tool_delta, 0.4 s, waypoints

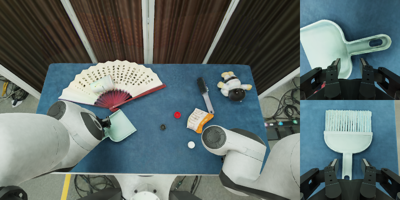R 322 821 99, 43 90 2, 7 -1 -100, 47. L -228 813 186, 17 98 7, -91 18 -38, 38. Camera 850, -1 93 37, 100 1 0

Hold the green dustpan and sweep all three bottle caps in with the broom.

R498494507500500502456 L493501507499500501462
